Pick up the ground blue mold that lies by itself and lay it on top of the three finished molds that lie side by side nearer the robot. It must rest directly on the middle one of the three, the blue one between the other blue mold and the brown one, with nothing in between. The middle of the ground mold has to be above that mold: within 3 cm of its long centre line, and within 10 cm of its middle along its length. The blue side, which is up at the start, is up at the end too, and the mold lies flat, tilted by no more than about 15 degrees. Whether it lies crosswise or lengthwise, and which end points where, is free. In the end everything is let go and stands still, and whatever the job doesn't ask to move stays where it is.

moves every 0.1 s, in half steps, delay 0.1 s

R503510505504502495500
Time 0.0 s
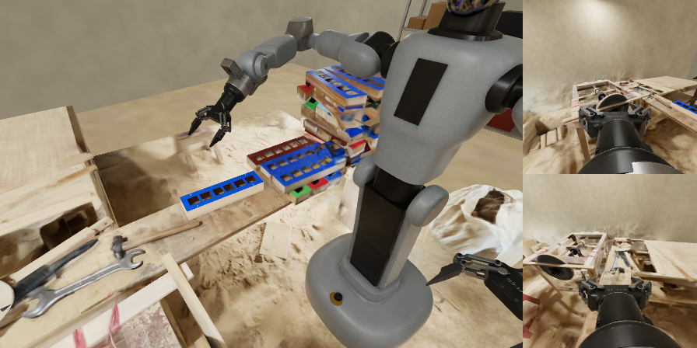C538 R453599410443556439427501569103e541548533 L567599287406527477476500597102e709607352

R507520508509504491500
R512536514515506482500
R515552519521508477500
R516564525527510471500
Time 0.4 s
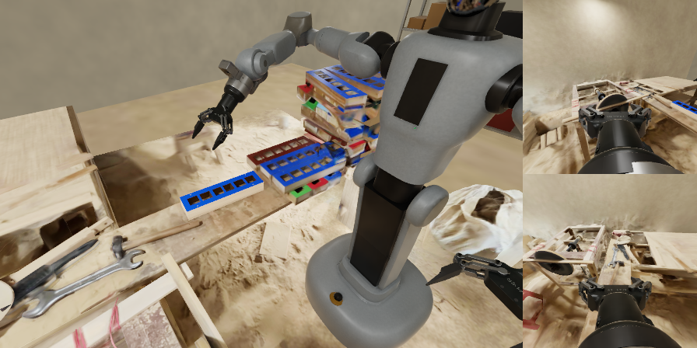C538 R456606412448567447431504572103e538540529 L567599287406527477476500597102e709607352

R518572529530510467500
R517572530532510466500e449374416
R516572528533512468500e447374397
R511574533534512470500
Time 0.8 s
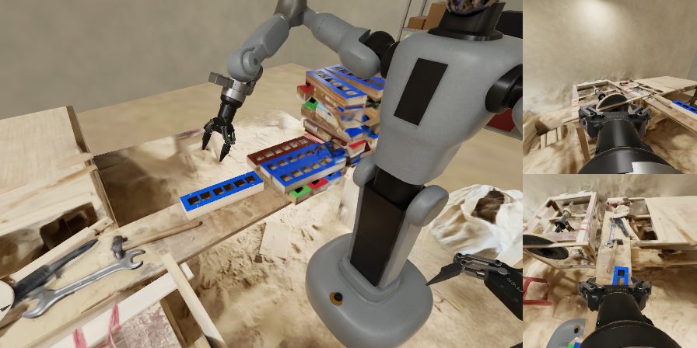C538 R461620417465587466438505578103e528521515 L567599287406527477476500597102e709607352

R513578532533512468500
R510578526532512466500e445438361
R509574520530510467500e445448345
R502568524528508475500
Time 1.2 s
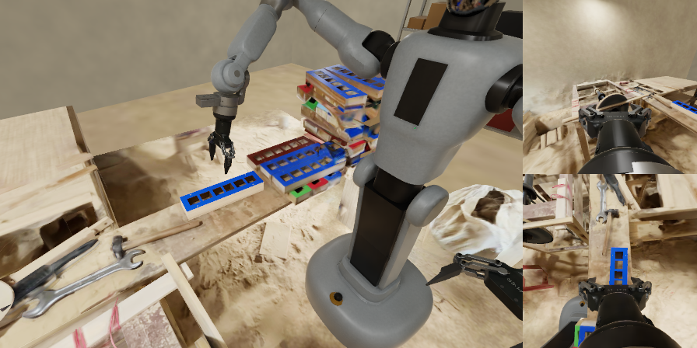C538 R465635421486598488445503584103e518508490 L567599287406527477476500597102e709607352

R500564521522508478500
R501558513512506489500e479486388
R492548518509500500500
R501538513
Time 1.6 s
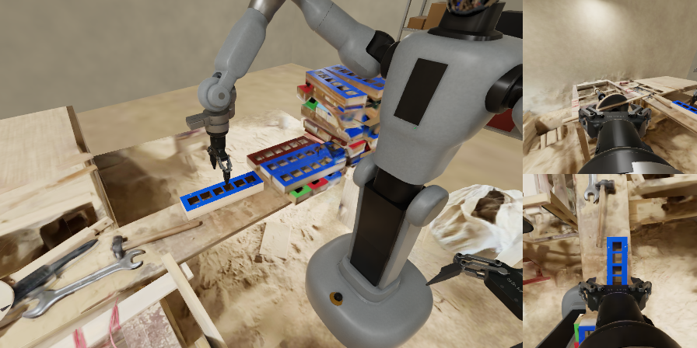C538 R465646423495600497449500586103e512504470 L567599287406527477476500597102e709607352

R501526506
R498512501e499496478
R500504500e503492480
R497500504
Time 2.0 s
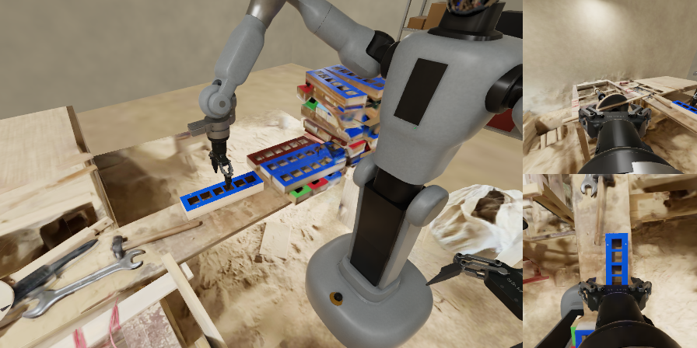C538 R466649423496600498448500586103e511506467 L567599287406527477476500597102e709607352

hold
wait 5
R500526512
R501550522499500503500
R506542524
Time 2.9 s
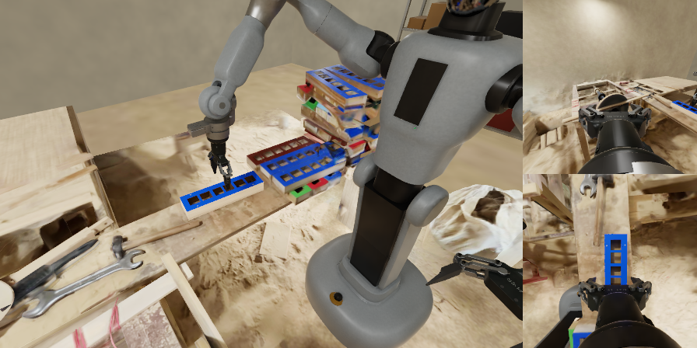C538 R464653425494600497448499586103e510507466 L567599287406527477476500597102e709607352

R511540515e489516481
R505542504e488520470
R506548510
R503538510
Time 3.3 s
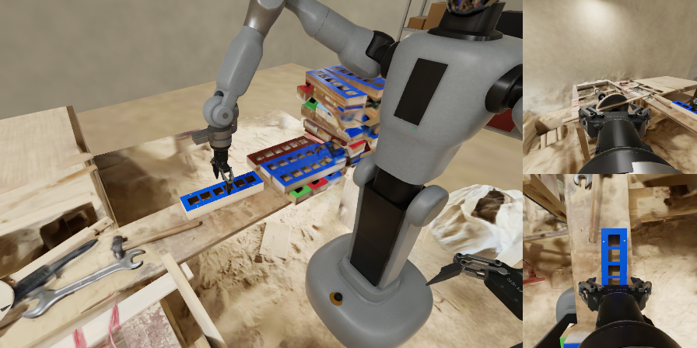C538 R465661427494600497449499586103e508511464 L567599287406527477476500597102e709607352

R503530505
R502522503
R503518501
R501516497
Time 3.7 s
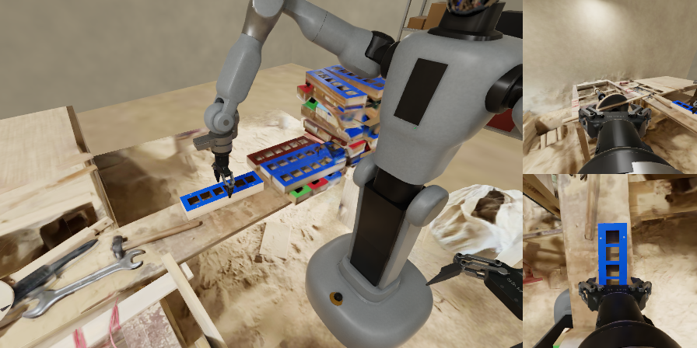C538 R465665428494600498449499586103e507514462 L567599287406527477476500597102e709607352

R503518496e496510484
R503518498e496510484
R504518503
R503514505
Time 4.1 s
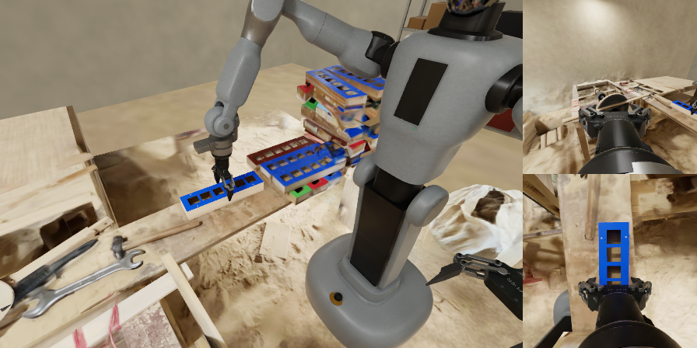C538 R465668428494600497449499586103e506516461 L567599287406527477476500597102e709607352

R503508501500500500460
R503504501500500500460
R503504501502498499460
R504504503502498499460
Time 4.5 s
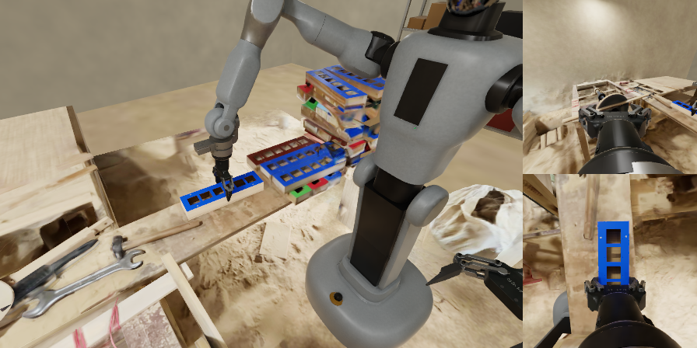C538 R465669428494600497449499586083e505517460 L567599287406527477476500597102e709607352

R504504503502500499460
R505504502499500498460
R505504502
R504504503
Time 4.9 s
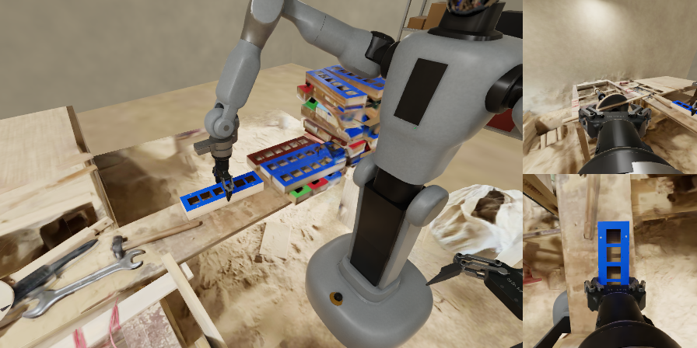C538 R465669427494600497448500586083e506517460 L567599287406527477476500597102e709607352

R504504503
R504504503
R504504503
R504504503
R504504503
R504504503
R500500500497500506490
R495498498493500513490
R488486495496500509490
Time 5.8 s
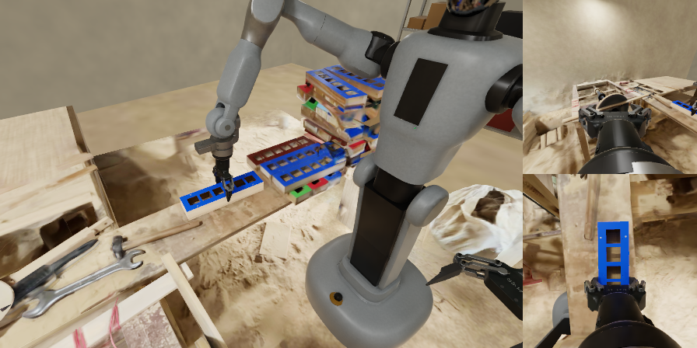C538 R464669427490599494448499586083e506516462 L567599287406527477476500597102e709607352

R484474495
R484442493
R490418494
R498396497
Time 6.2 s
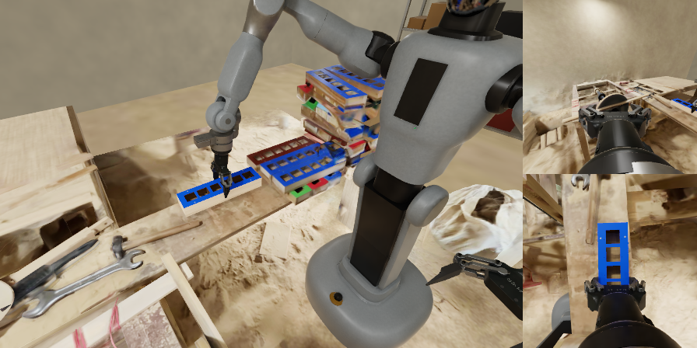C538 R462659426489599494448499586083e510509465 L567599287406527477476500597102e709607352

R504386503501500497490
R540408519
R571432533
R606468551503500496490
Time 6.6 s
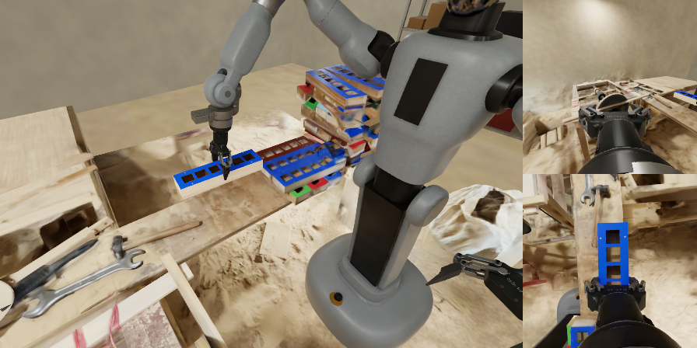C538 R469641430490599495449499586083e519496471 L567599287406527477476500597102e709607352

R611484550e554452539
R613496551e550458536
R615500555
R614502553
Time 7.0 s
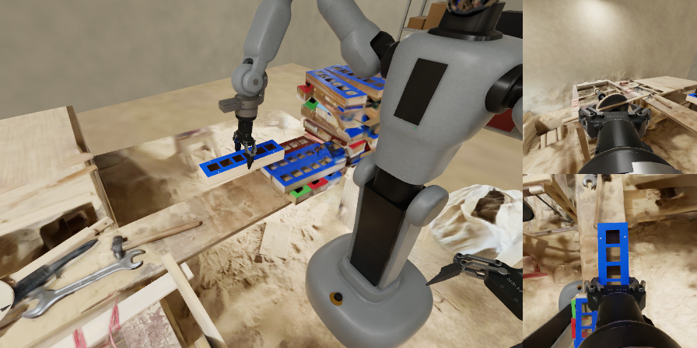C538 R490639441490599496449498586083e529488480 L567599287406527477476500597102e709607352

R616502552
R613504551
R615506550
R601512545
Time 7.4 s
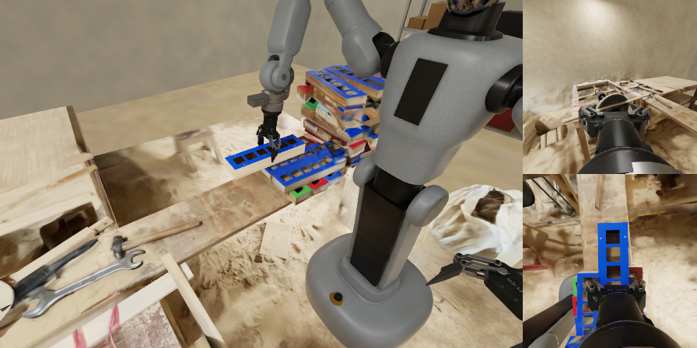C538 R511640451490599496448498586083e537484488 L567599287406527477476500597102e709607352

R588518538
R564524528
R549526518e489520522
R528524509e483522519
